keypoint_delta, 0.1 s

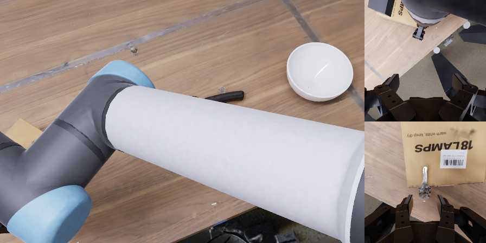R -243 673 181, 1 100 0, 61 0 79, 41. L -286 496 66, 1 100 -4, 95 -2 -30, 85. Camera 802, 0 89 45, 100 0 0

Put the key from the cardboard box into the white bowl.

R500505499498500497503500504 L500500500
